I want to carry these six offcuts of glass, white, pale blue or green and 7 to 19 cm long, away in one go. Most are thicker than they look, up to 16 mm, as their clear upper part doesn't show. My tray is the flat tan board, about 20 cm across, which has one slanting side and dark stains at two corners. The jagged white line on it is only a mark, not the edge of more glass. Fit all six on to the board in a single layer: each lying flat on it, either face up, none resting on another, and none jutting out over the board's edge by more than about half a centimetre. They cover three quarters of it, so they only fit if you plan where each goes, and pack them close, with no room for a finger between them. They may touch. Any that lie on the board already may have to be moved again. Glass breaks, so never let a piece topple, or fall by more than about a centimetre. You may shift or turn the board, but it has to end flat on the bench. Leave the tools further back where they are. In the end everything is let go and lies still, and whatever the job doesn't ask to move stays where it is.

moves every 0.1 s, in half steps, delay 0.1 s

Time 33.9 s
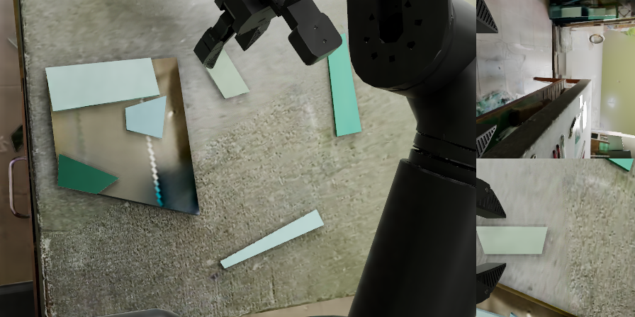C568 R562704333506599490417500445060e569586289 L426695349502530595600499499108e434687203

R502534498
R500536500
R500528500
R500518500e511522504
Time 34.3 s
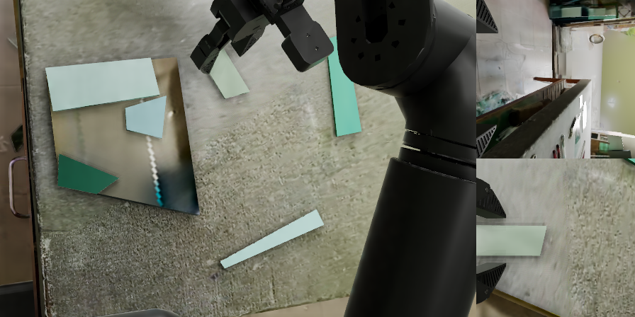C568 R562710332506599490417499445060e569590290 L426695349502530595600499499108e434687203

R500508500500502500474e514516502
R494502501500502502474
R494500503500500500481
R496500501500500500491
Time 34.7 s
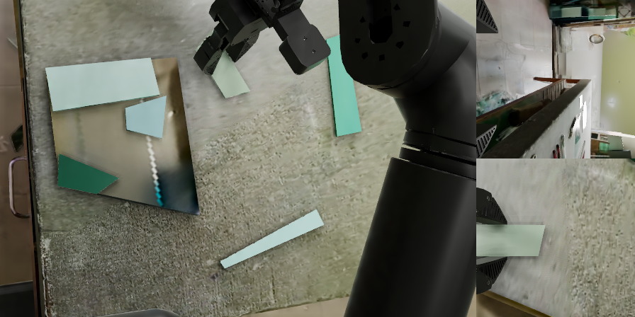C568 R563711332507599490416500445044e570592290 L426695349502530595600499499108e434687203

R496500501500500502491
R496500501500500502491
hold
hold
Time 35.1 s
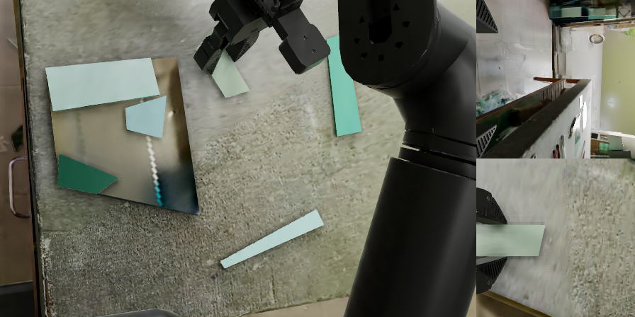C568 R562711332506599490416500445044e570591290 L426695349502530595600499499108e434687203

hold
R498488500
R498476500
R500456500500502500490
R502442500502506500490
R494438487502522500490
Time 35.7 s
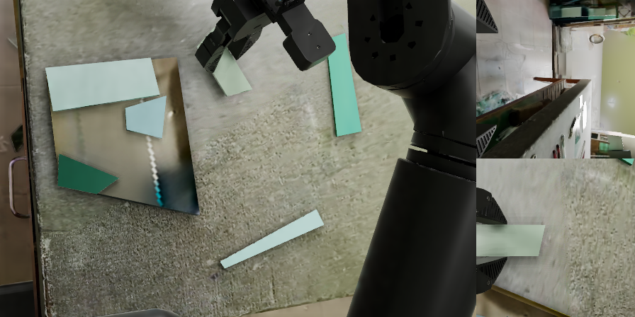C568 R562704331505599490415499447044e571587289 L426695349502530595600499499108e434687203

R492440475502536500490
R489458457500556498490
R487472443500572498490
R489486433500582498490e536432458
